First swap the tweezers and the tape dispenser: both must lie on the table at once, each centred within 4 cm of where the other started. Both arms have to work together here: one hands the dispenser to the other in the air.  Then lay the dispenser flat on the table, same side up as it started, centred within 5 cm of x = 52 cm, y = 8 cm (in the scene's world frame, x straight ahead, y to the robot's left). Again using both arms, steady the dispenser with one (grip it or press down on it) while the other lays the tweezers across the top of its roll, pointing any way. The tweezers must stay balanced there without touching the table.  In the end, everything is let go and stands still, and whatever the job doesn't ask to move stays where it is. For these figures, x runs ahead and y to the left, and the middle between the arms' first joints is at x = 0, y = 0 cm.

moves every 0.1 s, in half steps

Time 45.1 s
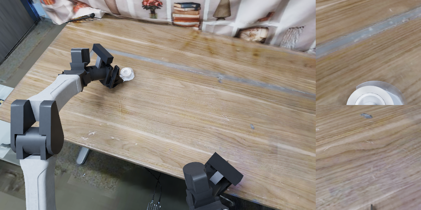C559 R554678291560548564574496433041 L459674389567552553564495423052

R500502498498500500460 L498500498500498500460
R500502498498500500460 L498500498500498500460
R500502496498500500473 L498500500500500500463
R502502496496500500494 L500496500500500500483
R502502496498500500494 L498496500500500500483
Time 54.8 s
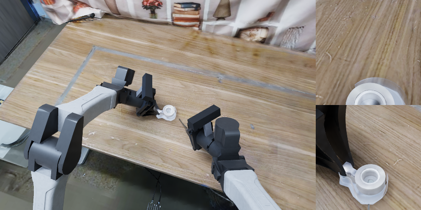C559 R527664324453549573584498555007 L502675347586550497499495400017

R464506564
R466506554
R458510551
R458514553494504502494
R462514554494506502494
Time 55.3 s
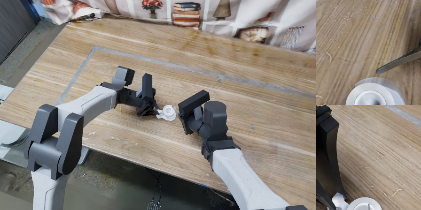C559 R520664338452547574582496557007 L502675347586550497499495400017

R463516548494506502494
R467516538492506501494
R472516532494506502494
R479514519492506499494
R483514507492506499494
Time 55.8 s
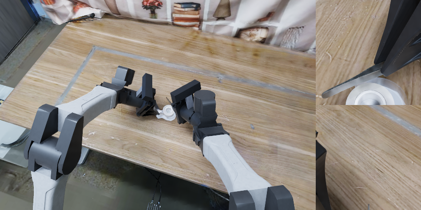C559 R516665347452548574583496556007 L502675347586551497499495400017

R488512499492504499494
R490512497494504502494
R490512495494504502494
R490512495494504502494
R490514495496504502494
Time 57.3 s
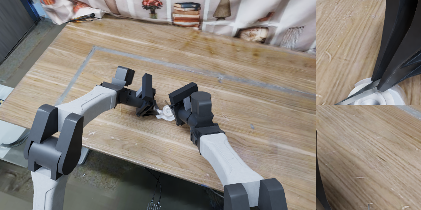C559 R515671347453551572583499556007 L502675347586551496499495400017

R492512501
R492510499
R492508499
R492508499
R492510497
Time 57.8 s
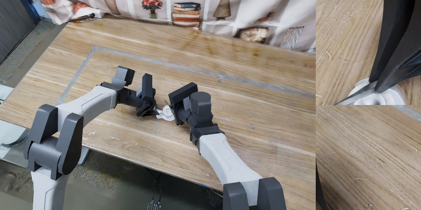C559 R515671348453550572583498556007 L502675347586551496499495400017

R492510495
R496510496
R500504498
hold
hold
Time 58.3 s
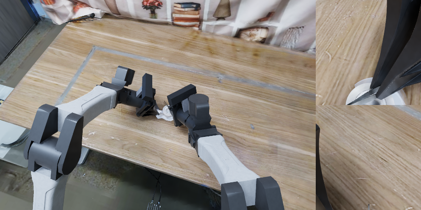C559 R514673347453549573584498555007 L502675347586551496499495400017

hold
hold
R502502498498500500524
R502502498500500500524
R502502498500500500521
hold
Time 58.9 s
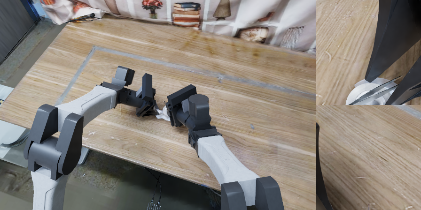C559 R514673347453549573584498555031 L502675347586551496499495400017

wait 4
R502494498
R502486496
R505470490
R509456485
R518440469
R523426453
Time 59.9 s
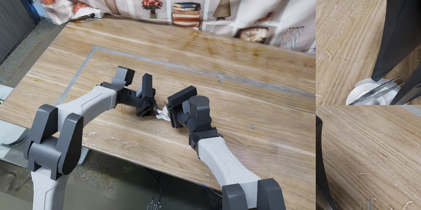C559 R515673344454551573584499554030 L502675347586551496499494400017

R534416440 L500498502500500500536
R543410435 L500496502500500500536
R533422450506498500500 L502496502502502498531
R534434448506496500500 L505490512508502497510
R532448440506494498500 L504490522512500497500
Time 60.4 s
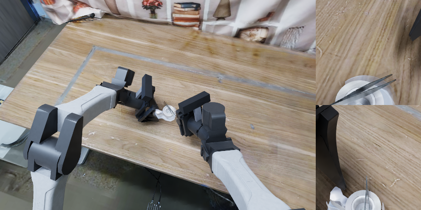C559 R522665333455551573585500552030 L502675344586551493499489401053

R535456430504492498500 L504490522514500497500
R539448430506494500500 L500484522514500497500
R541440433510494501500 L495480522514500497500
R532442440510492501500 L493478522514502497500
R525446454510492501500 L475466520512502497500
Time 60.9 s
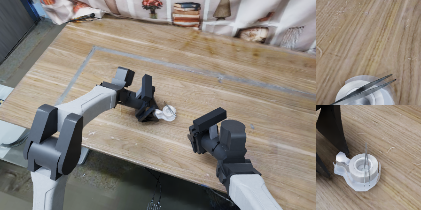C559 R531663319456552573586500552030 L501675344586551493499489401053

R519454463510492501500 L457452519512500497500
R508464470508492501500 L433440519512500497500
R501466482506492498500 L418430522514500497500
R496464494508492499500 L428424525521502493500
R496462498508494499500 L442420526525506492500
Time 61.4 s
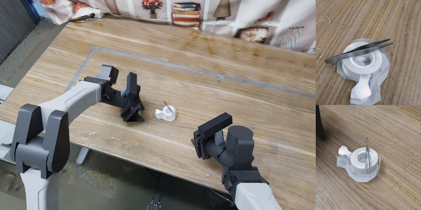C559 R533662315455552573585500552030 L486673343584554493504482402053

R496462498508494501500 L458416527529508488500
R496462498508494501500 L470418528529510488500
R498466498506494500500 L476422530529510486500
R500478500 L480426533529508486500
R502492500 L488430531529508486500
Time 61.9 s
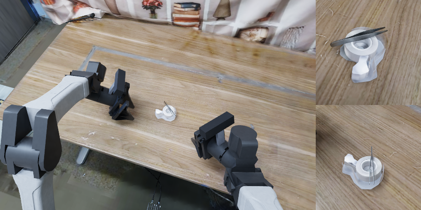C559 R532658315453550573584499555030 L478669342583555492502482402053

L492434532527508486500
R502496506 L496434534529506486500
R502494506 L497434538531506486500
R501492508 L496438536529506486500
R502496506 L493438538529506486500
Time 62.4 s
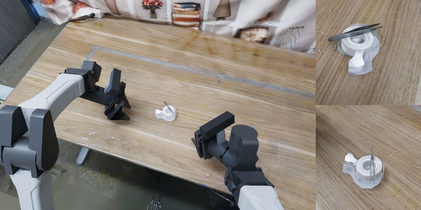C559 R532657315453550573583499555030 L475667342583555491501481402053

L497438540529504486500
L501444538529504486500
L508450537529504486500
L510450537529504486500
L509450539529504486500
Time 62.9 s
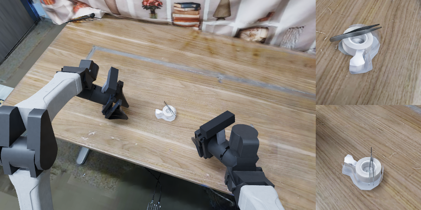C559 R533657315453550573583499555030 L473666342584554491501482402053

L509450539529504488500
L510454537527504490500
L508460535525502492500
L504476526518500495500
L501492518510500497500
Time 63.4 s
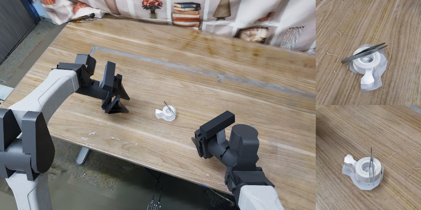C559 R533657315453550573583499555030 L475659346586550495499494400053

L499506508
L498512502
L500512500
L500512498
L500512498
L500512498
L500510498
L500510498
L500510496
L500512496
L500512496
L500512496
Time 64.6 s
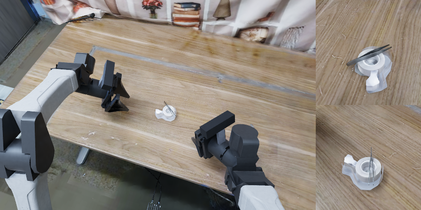C559 R533657315453550573583499555030 L474659347587550497499496400053

L500510496
L500508496
L500504498
hold
hold
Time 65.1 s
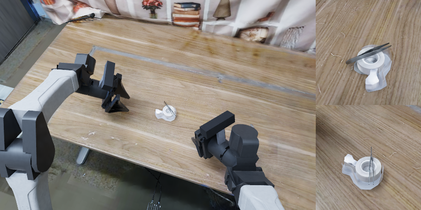C559 R533657315453550573583499555030 L474659347587550496499495400053

hold
hold
hold
hold
hold
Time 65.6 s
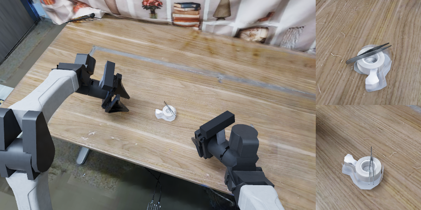C559 R533657315453550573583499555030 L474659347587550496499495400053

done
